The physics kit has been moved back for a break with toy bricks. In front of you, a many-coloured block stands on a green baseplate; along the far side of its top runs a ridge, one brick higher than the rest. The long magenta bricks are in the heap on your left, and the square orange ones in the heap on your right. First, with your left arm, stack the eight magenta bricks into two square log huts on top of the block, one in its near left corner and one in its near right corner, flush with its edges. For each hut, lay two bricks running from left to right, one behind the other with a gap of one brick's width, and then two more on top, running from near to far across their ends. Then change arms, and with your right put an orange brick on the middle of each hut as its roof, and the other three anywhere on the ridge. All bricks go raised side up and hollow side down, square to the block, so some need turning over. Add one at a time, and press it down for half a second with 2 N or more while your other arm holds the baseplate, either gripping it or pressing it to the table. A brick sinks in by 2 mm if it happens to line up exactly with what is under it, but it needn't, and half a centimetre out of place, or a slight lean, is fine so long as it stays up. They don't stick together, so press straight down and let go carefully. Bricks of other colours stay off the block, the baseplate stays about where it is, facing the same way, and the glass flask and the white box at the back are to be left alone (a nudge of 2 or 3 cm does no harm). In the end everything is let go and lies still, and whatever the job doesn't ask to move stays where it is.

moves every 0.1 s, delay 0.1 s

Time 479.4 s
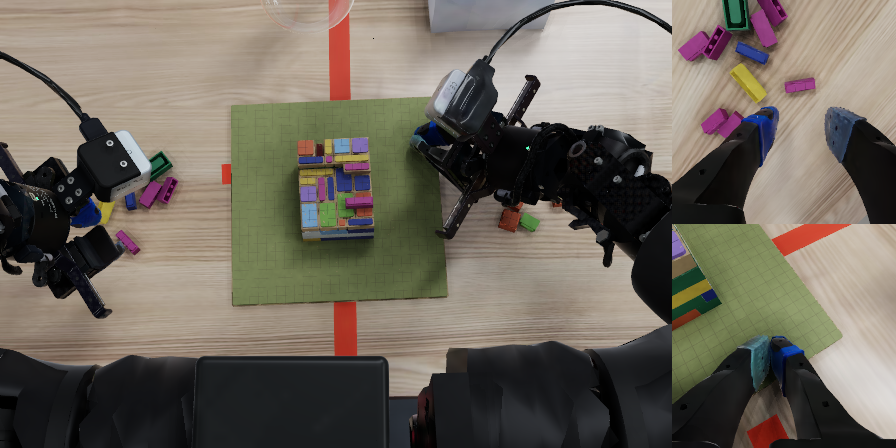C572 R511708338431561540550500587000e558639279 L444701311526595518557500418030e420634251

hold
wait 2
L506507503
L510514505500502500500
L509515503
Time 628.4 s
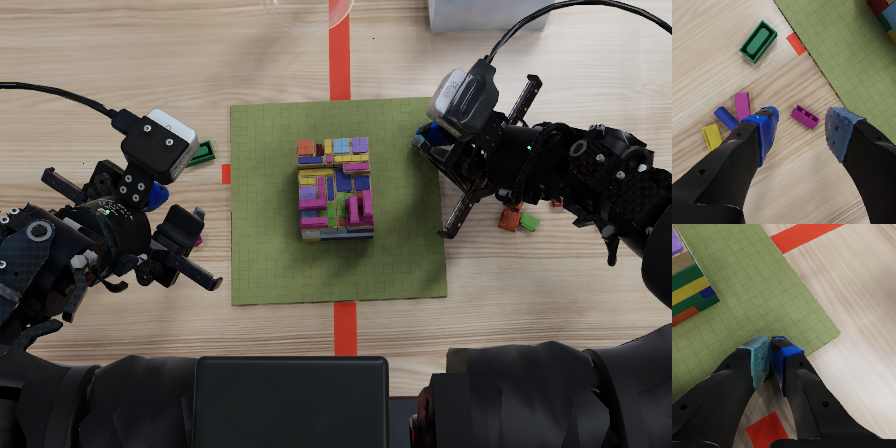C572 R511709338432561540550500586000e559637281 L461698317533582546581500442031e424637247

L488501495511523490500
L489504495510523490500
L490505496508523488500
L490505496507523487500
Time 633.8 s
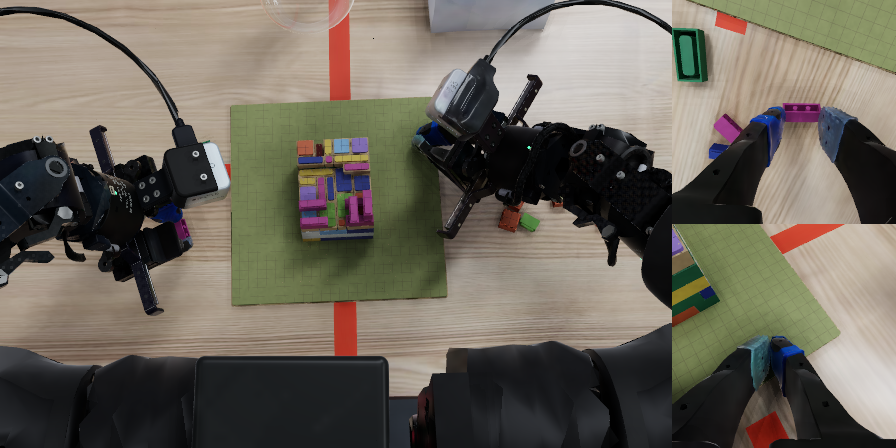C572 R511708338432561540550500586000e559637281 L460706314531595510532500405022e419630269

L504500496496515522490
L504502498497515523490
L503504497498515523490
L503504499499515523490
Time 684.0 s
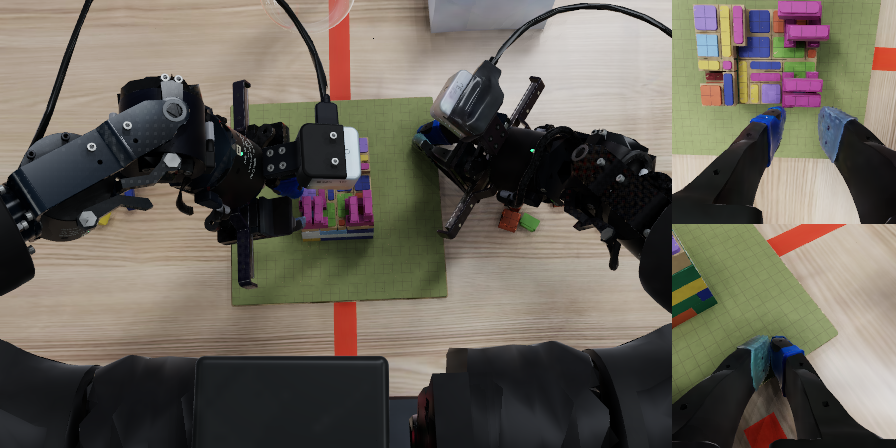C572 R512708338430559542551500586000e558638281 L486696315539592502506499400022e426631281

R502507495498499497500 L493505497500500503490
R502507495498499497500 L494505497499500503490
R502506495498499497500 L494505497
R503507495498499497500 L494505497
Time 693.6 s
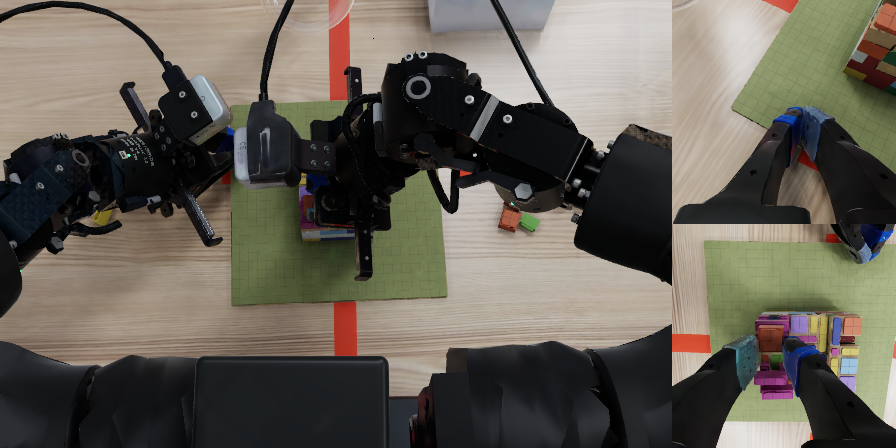C572 R489692315461592498495500600014e556633289 L474707335568561540550500413000e430637277

hold
hold
hold
R499502500
R500505500501499501490
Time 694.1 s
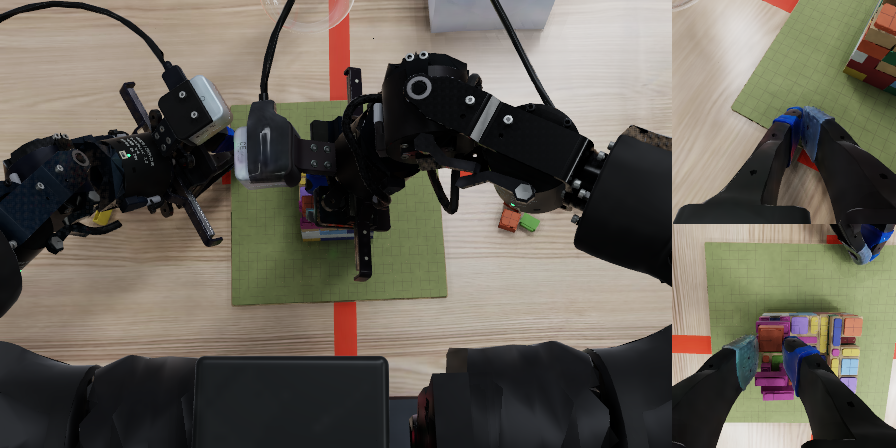C572 R489692315460592498496500600014e556633289 L474707335568561540550500413000e430637277

R500504500
R502503499
R502501499
R501501499
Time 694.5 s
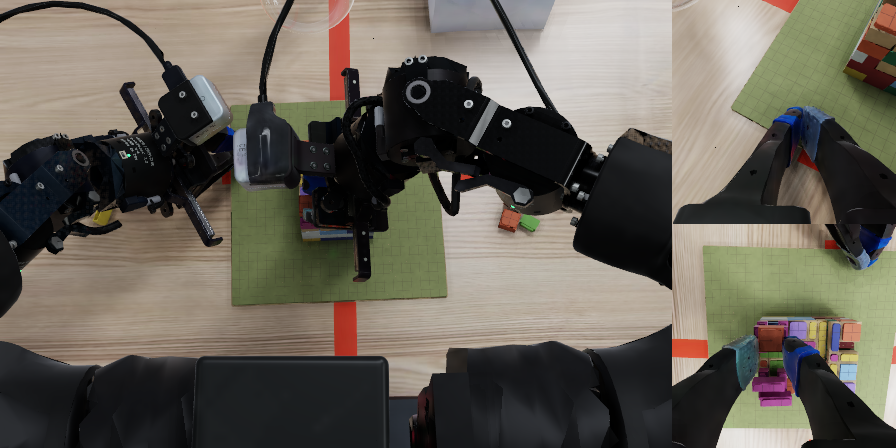C572 R488692315459591499495499600014e556634289 L474707335568561540550500413000e430637277

hold
R501501499
R501501499
hold
hold
hold
R501501500
R502502500500501499490
R502501500
R502501500
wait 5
L500503500
R501501501 L500505500
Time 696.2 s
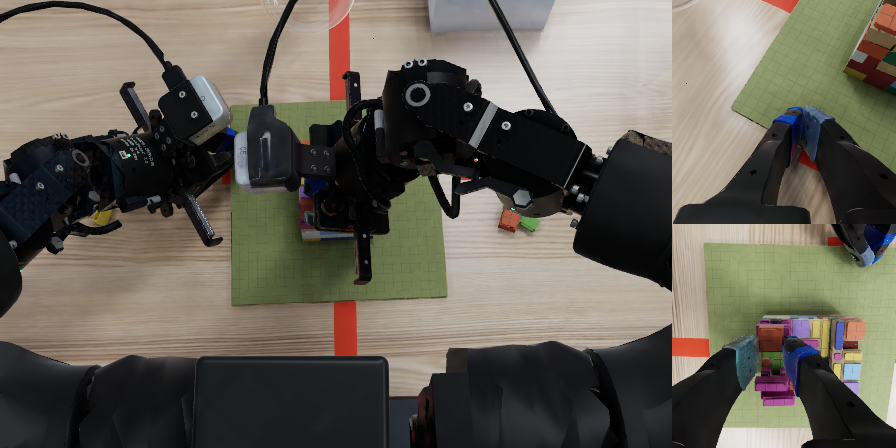C572 R488693315459591499495499600014e556634288 L474707335568561540550500414000e430637278

R502502500 L498508497
R503503499500500499490 L498508496
R505505498500500497490 L498506496
R508507498500500496490 L499504497
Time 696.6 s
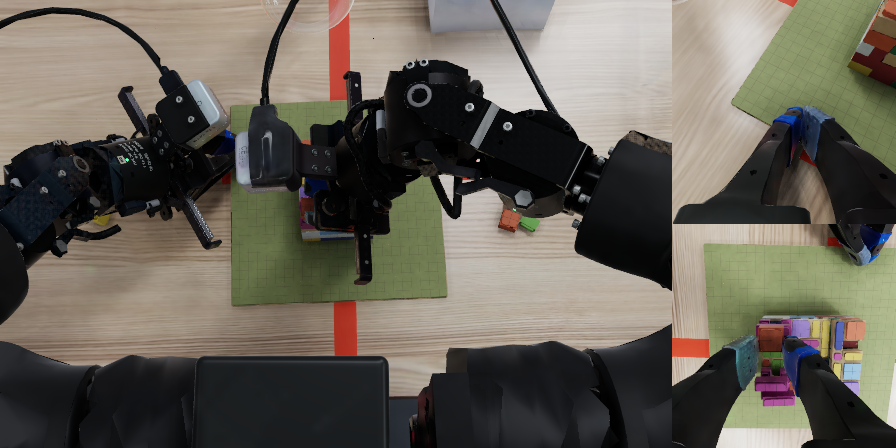C572 R488693315459591499495499600014e556634288 L473709335569560541551501414000e432637278

R508507498500500496490 L499504497
R507507498500500496490 L500504497
R507507498499500496490 L500504497
R507507498499500496490 L499504497
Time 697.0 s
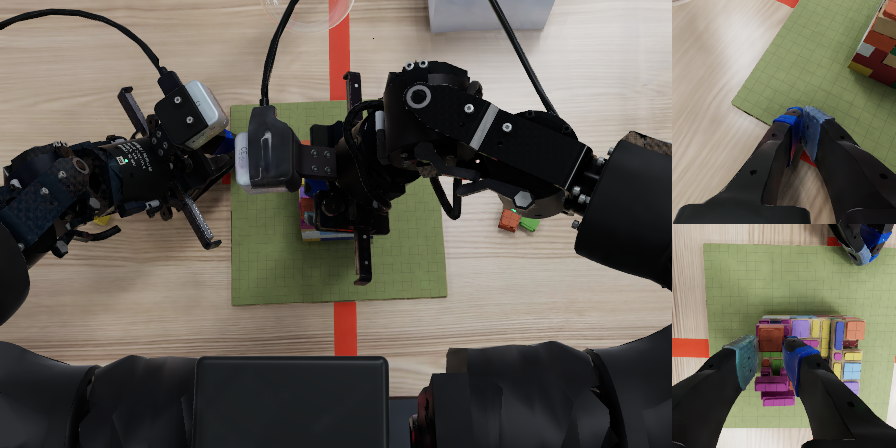C572 R488693315459591499495499600014e556634288 L474709335569559541551500414000e432637278

R507507498499500496490 L499504497
R507507498499500496490 L499503497
R507507498499500496490 L499503497
R507507498500500496490 L499503497
R507507498500500497490 L499503497
R507507498499500497490 L499503497
R507507498499500496490 L499503497
R507507498499500496490 L499503497
R507507498499500496490 L499503497
R507507498499500496490 L499503497
R507507498499500496490 L499503497
R507507498499500496490 L499505496
R508507498499500496490 L498506495
R507507498499500497490 L498506495
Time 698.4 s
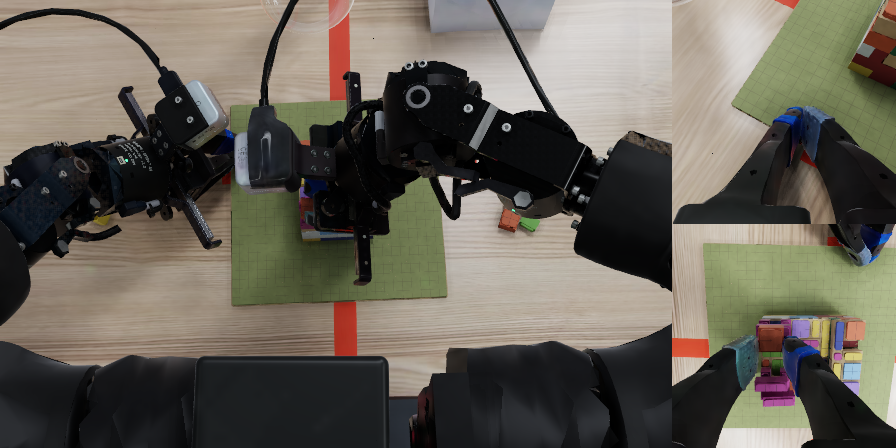C572 R488693315459591499495499600014e556634288 L474709335569559541551501414000e432638278

R507507498499500496490 L498506495
R508507498500500496490 L498506495
R507507498500500497490 L498506495
R507507498499500497490 L498506496
R507507498499500496490 L498506495
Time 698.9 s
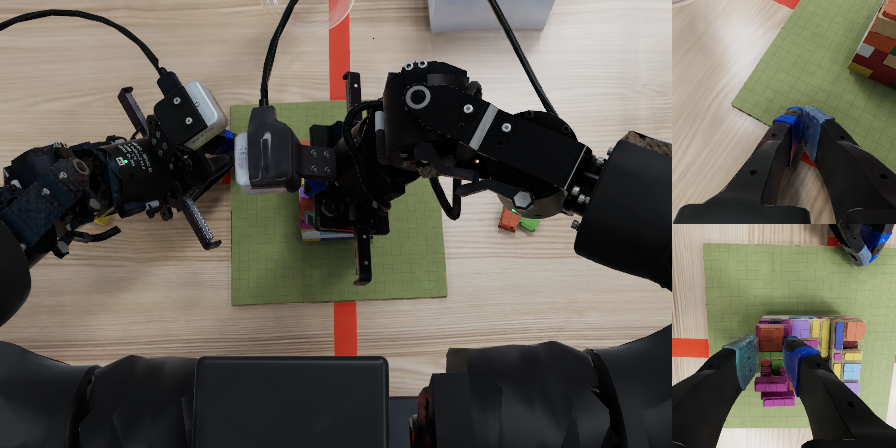C572 R488693315459591499495499600014e556634288 L474709335570558542551501414000e432638278

R508507498499500496490 L498506495498501503500
R507507498499500496490 L498506495498501503500
R508507498499500496490 L498506495
R507507498499500496490 L498506495
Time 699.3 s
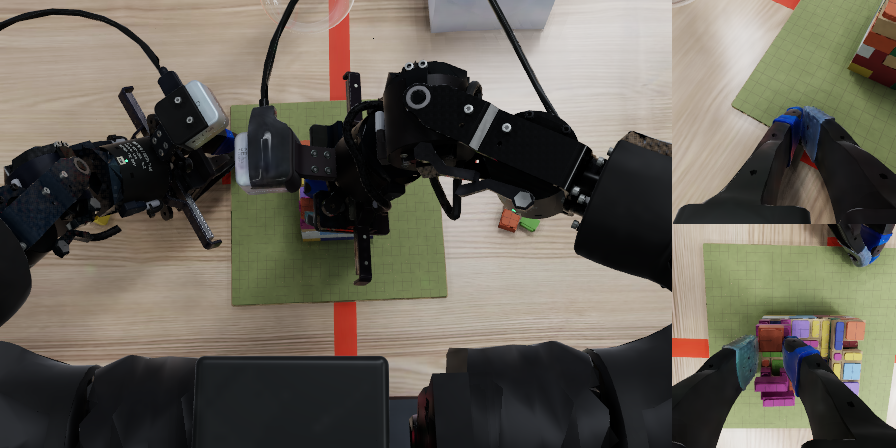C572 R488693315459591499495499600014e556634288 L474709335570559541551501414000e433638278

R507507498499500496490 L498506495
R507507498499500496490 L498506495
R507507498499500496490 L498506495
R508507498499500496490 L498506495
R508507498499500496490 L498506495
R503502500500500499490 L498506495
R498498502501500501490 L498506495
R498499501 L498506495
L498506495
R499499501500500500517 L500502498
R499499501500500500517 L502498501
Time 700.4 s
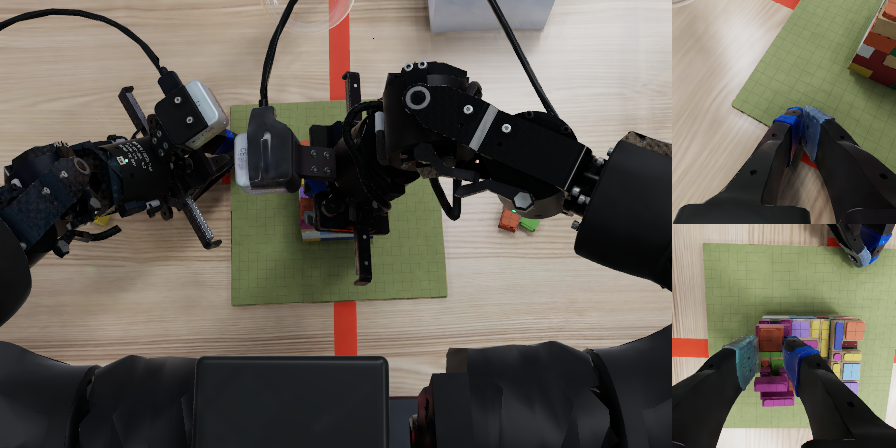C572 R488693315459591499495498600016e556634288 L474709335569559541551501414000e432638278

R499497501500500500513 L502498501
R499495500
R499488501
R498482502
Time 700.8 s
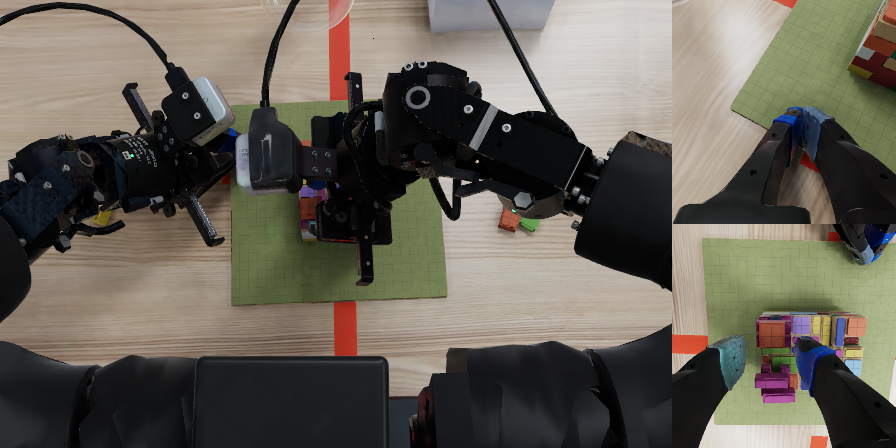C572 R489693315461592499495499600030e556634288 L474709335568561540550501413000e432637278

R503480503
R508479505
R515484506501511500492
R518489507501523500492
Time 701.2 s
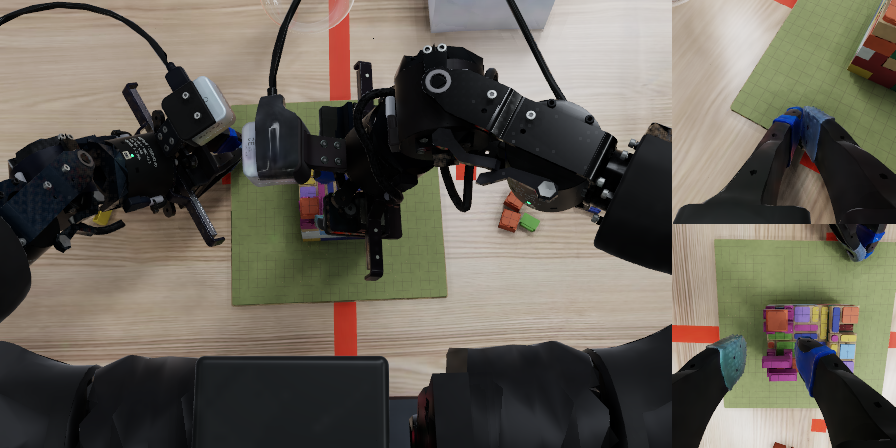C572 R492687315461592500498499600028e559632288 L474709335568562540550501413000e432637278

R519494503500527500495
R519498499499527500500
R519499501499527500500
R520500502499527500500
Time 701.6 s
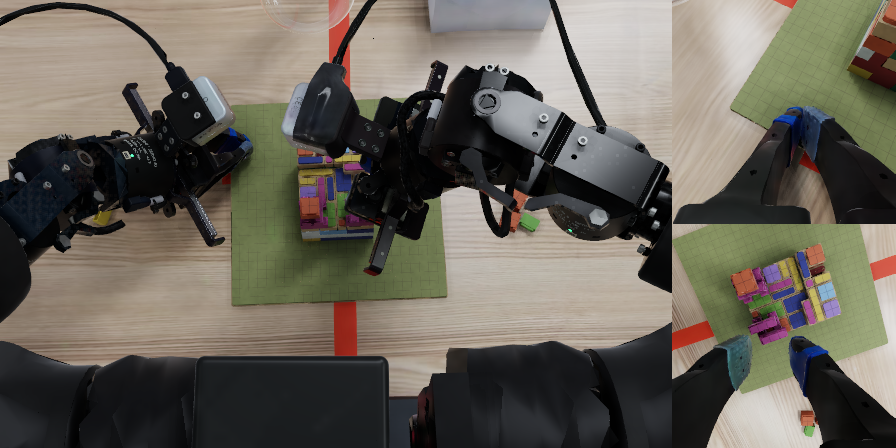C572 R500685317464592515536499593023e565632282 L474709335568561540550500414000e432637278

R520501503499527499500
R520502502499527499500
R520503502499527500500
R520504501499527500500e500507483
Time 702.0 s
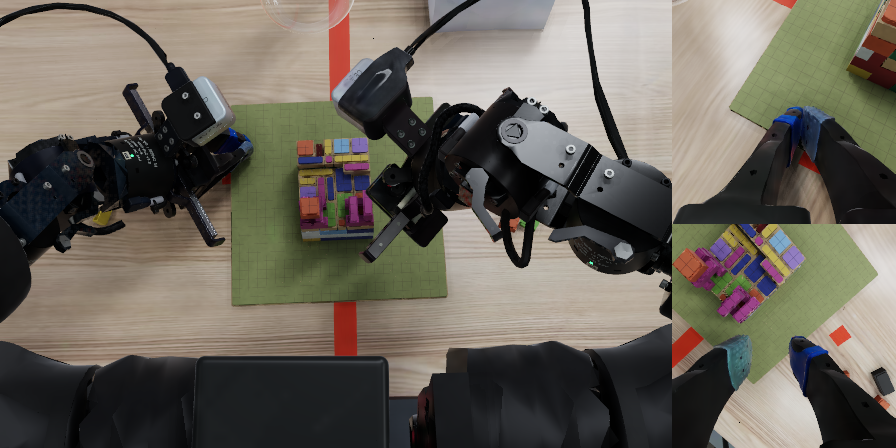C572 R508686319474593526569499572023e568633277 L474709335568561540550500413000e432637278

R520505502499527500500e497508484
R519505501498528500500
R517505502499528501500
R517506502499528501500
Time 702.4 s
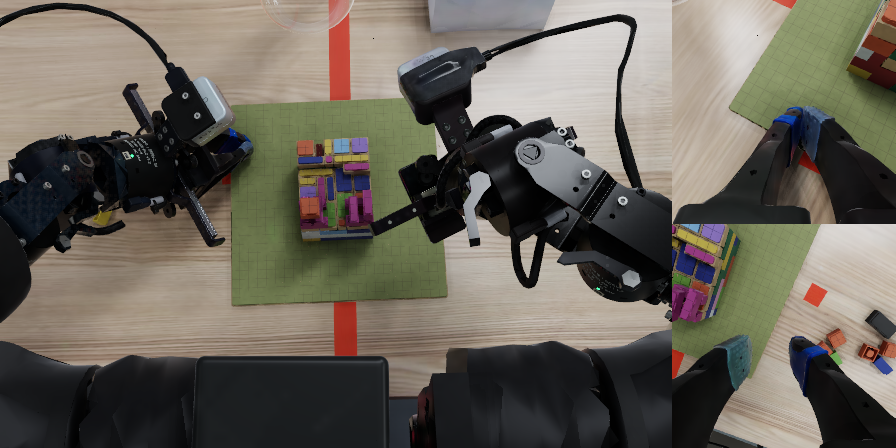C572 R518688320487594532592499540023e567636270 L474709335568561540550500413000e432637278

R517508502499527501500e486514483
R517508503499527501500e481516482
R517511500497529502500
R518511501498529501500
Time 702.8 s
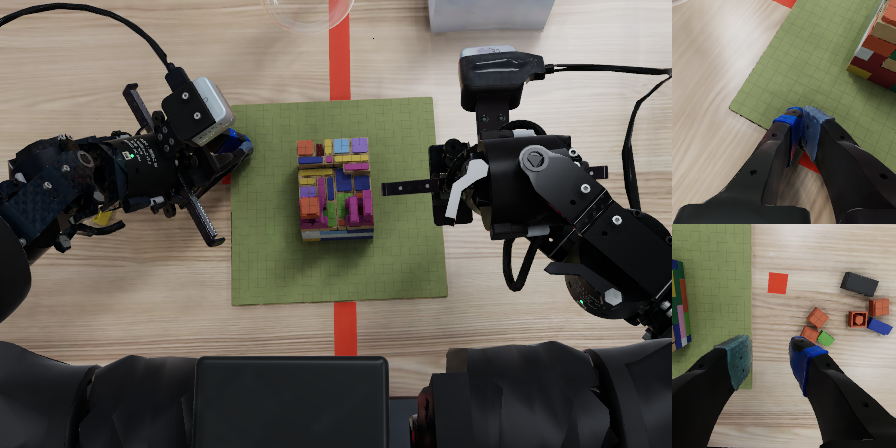C572 R525691322500594534600499502023e562641264 L474709335568561540550500413000e432637278

R516513500498529502500
R514515498497529503500
R514516499498529502500
R512517499498529502500
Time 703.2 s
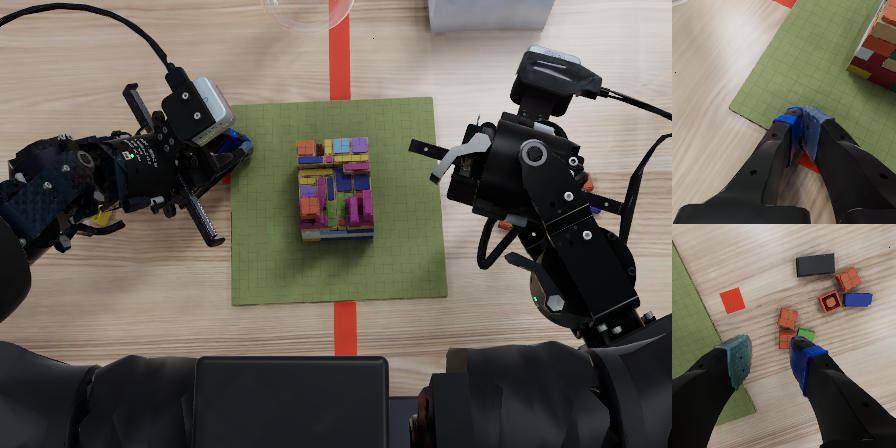C572 R533696323513594531593500463023e547647257 L474709335568561540550500413000e432637278

R505516498498517502500
R500514499499506502500
R499507501e489500499
R498503501e490500499
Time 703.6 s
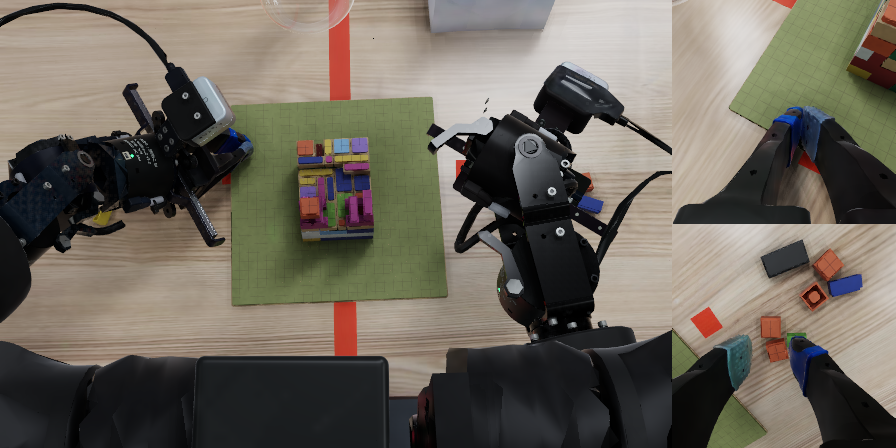C572 R536701322518595526583499445023e536649255 L474709335568561540550500413000e432637278

R497501500
hold
hold
hold
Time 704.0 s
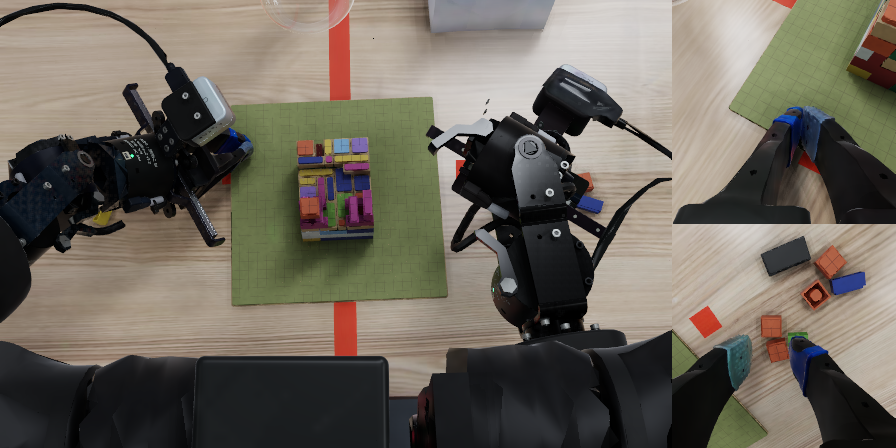C572 R535702322517595526583500445023e534649255 L474709335568561540550500413000e432637278

hold
R500506503
R502513506500499501500
R501514503
R501510503
R499508502
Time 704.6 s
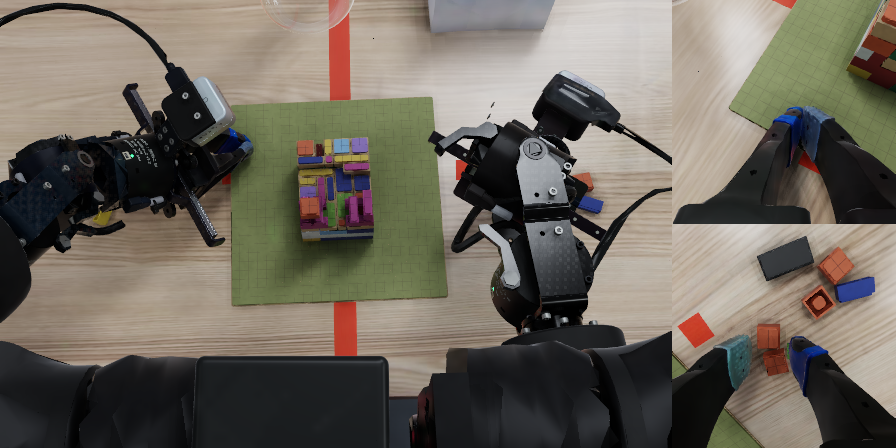C572 R536706323517595526584500445023e533649256 L474709335568561540550500413000e432637278

R499507503
R499504503
R500502502
R500500503500500500485
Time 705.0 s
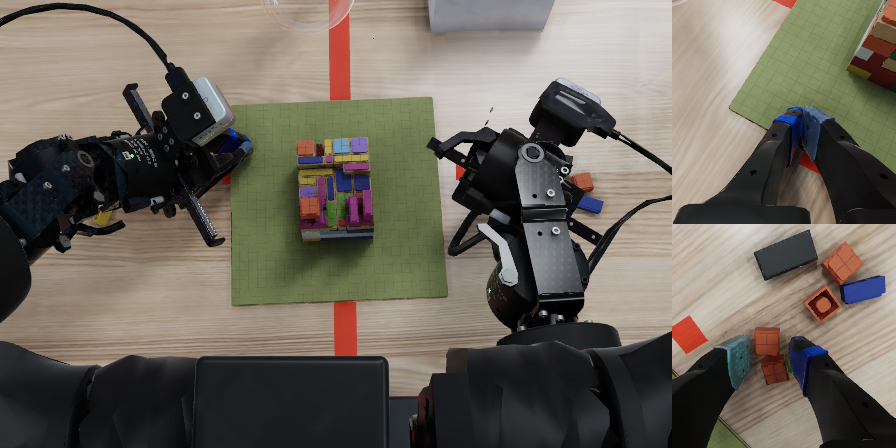C572 R536709323517595525584500445023e533649256 L474709335568561540550500413000e432637278

R500499502500500500485
R499498503501500500492
R499499502501500500493
R499499501500500500493
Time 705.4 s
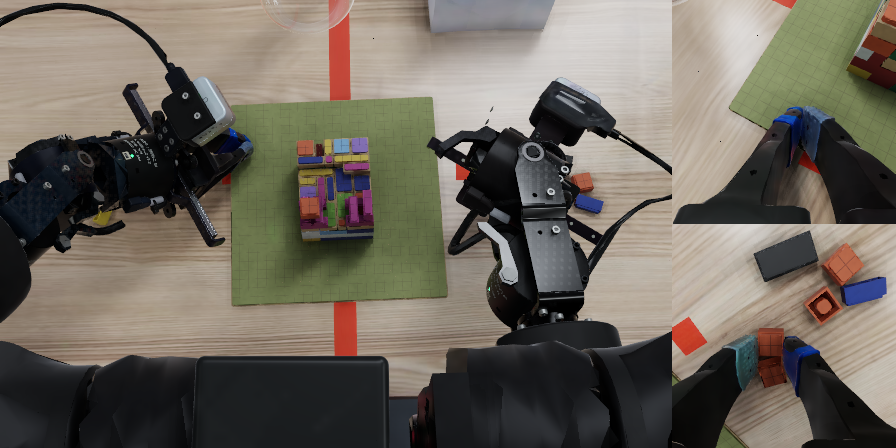C572 R536709323517595525584500445015e533649257 L474709335568561540550500413000e432637278

R500499501500500500493
R499499502
hold
hold
hold
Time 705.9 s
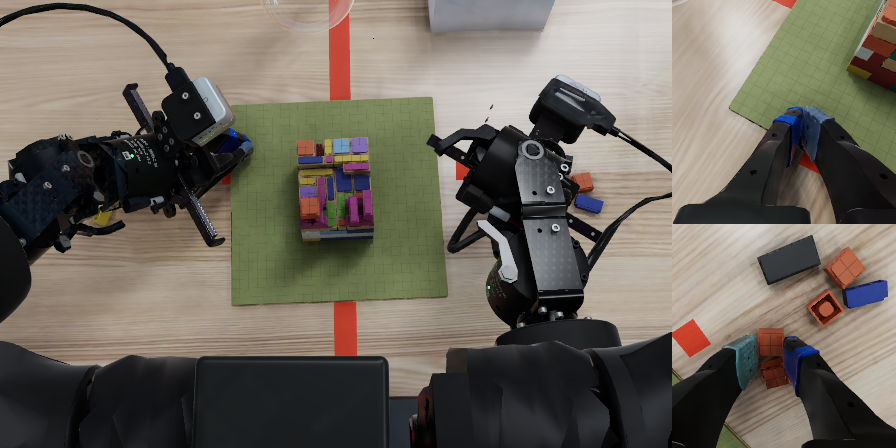C572 R536709323517595526584500445014e532649257 L474709335568561540550500413000e432637278

hold
R500495500
R500490500
R500482500501490499490
R499477500501481499490
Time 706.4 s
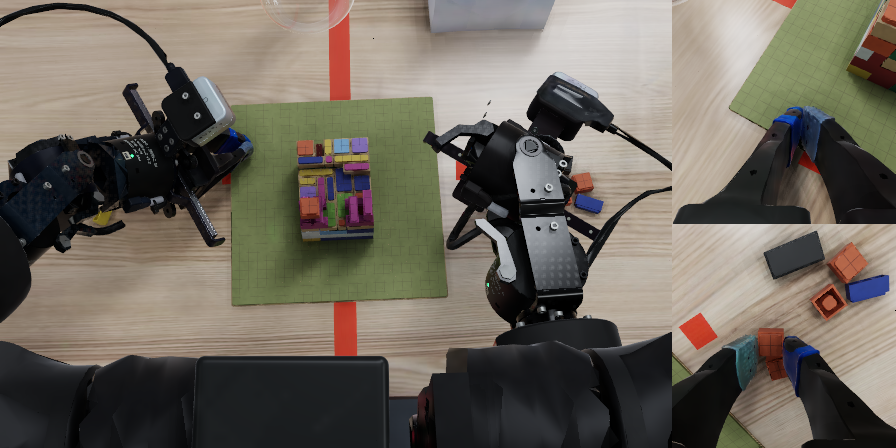C572 R534707323515596525585501447014e533649257 L474709335568561540550500413000e432637278

R491470497500479499490
R482464496500480499490
R469466495501481500490
R465471494501483500490
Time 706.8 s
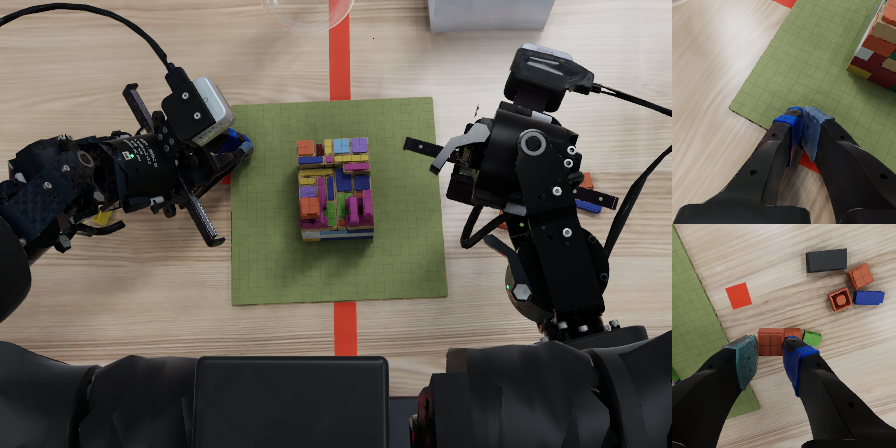C572 R529694323508595529596500472014e538648255 L474709335568561540550500413000e432637278

R458480492500485500490
R455484493501486500490
R452491493501487501490
R453496494501489501490
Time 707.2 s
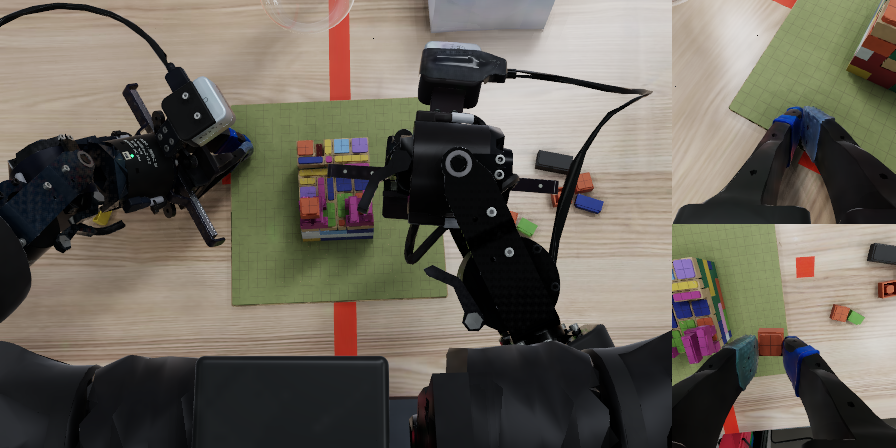C572 R513687319502595530600500493014e535649256 L474709335568561540550500413000e432637278

R464505495500492500490
R474511496499493500490
R489512499500496499490
R497511500
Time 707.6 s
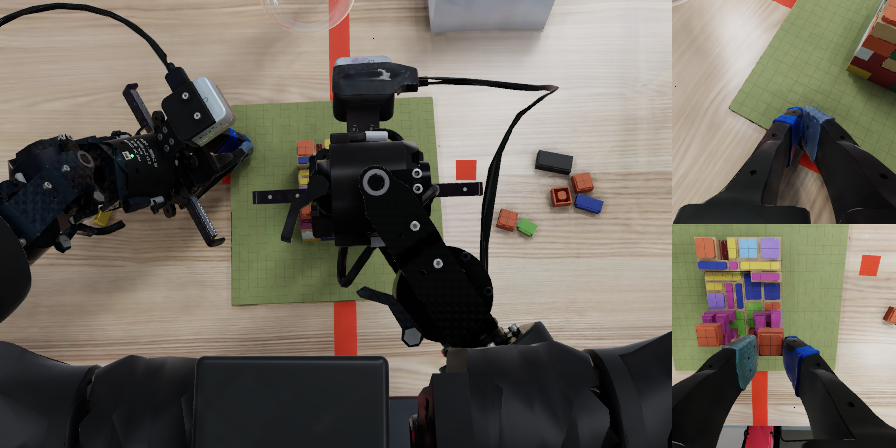C572 R500688317498595530600500504014e530648256 L474709335568561540550500413000e432637278

R501509500
R501508498
R501505499
R501503499
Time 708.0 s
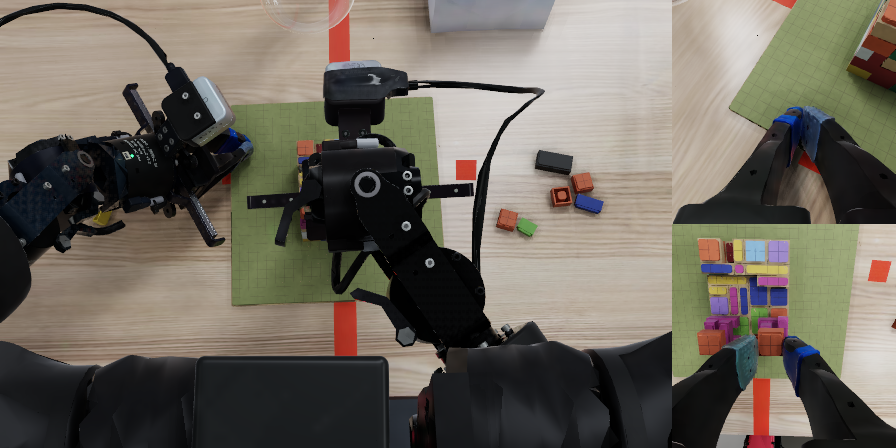C572 R499691317498595531600500505014e530648256 L474709335568561540550500413000e432637278

R502502499
R502502499
R501502499
R501502499
R501502498
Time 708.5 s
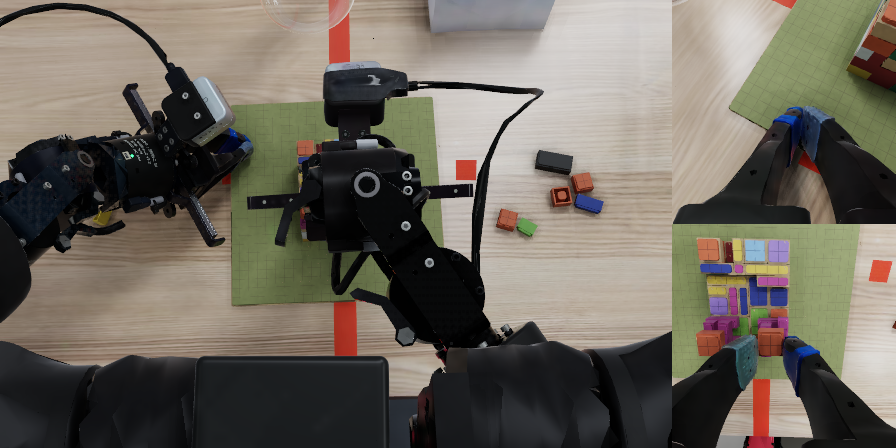C572 R499691318498595531600500505015e530648256 L474709335568561540550500413000e432637278

R501501498
hold
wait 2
R501503499
R501505499500501499490
